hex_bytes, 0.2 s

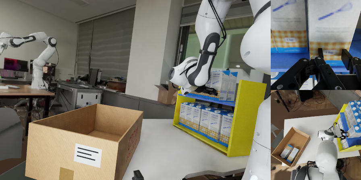R 505 24 914, 91 24 34, 35 0 -94, 39. Camera 359, 1 7 100, 99 -12 0

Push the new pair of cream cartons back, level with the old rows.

8257F48B97F58058008B2
